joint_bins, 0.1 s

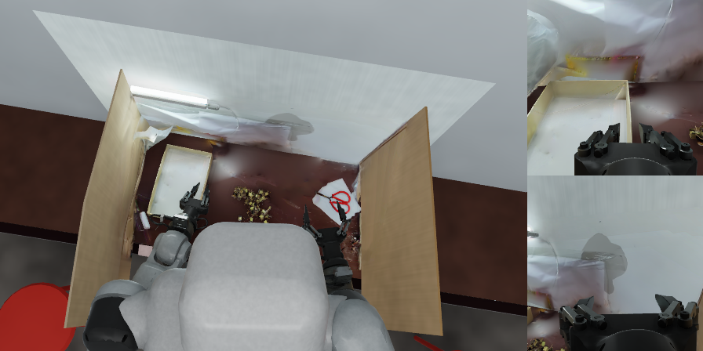R joints 49 -67 -148 137 12 11 10, 307 -215 250, 96 14 -24, 15 -99 1, 89. L joints 86 -69 -15 -109 -14 21 -10, 410 149 55, 83 -17 -53, -20 -98 0, 30. Camera 21 -40 1394, 31 -1 -95, 2 -100 2

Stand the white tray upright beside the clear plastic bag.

128 128 128 128 128 128 128 255 137 129 127 118 130 123 125 183
